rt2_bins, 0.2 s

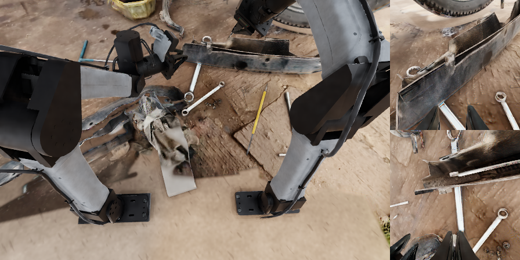R 507 -146 234, 42 35 -84, -30 -82 -49, 5. L 481 26 157, 56 -79 -25, -82 -57 -4, 24. Camera 55 1 598, 33 -3 -94, -3 -100 2

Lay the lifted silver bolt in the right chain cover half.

0 132 126 124 134 132 114 255 130 147 124 139 133 123 194
